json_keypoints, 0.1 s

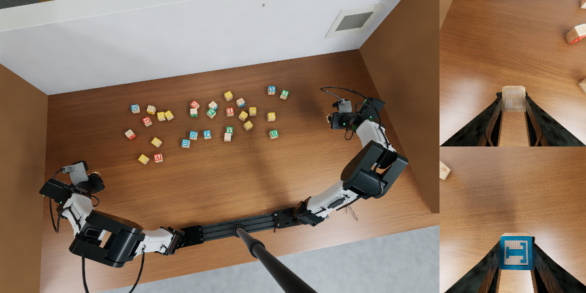R 378 -500 67, 55 -3 -84, -11 -99 -4, 29. L 290 544 76, 55 12 -83, 23 -97 2, 29. Camera 78 65 952, 28 -5 -96, -18 -98 0
{"right": {"points": [312.0, -496.5, 167.8, 380.5, -475.4, 68.4, 374.9, -524.3, 66.4]}, "left": {"points": [223.9, 530.3, 174.9, 295.7, 520.3, 76.2, 284.5, 568.1, 75.3]}}

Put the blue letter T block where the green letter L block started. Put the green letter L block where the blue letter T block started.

{"right": {"points": [325.4, -536.1, 164.1, 392.6, -544.3, 64.6, 387.0, -563.5, 64.4]}, "left": {"points": [226.2, 563.3, 165.2, 293.3, 577.8, 66.3, 285.9, 596.4, 66.0]}}
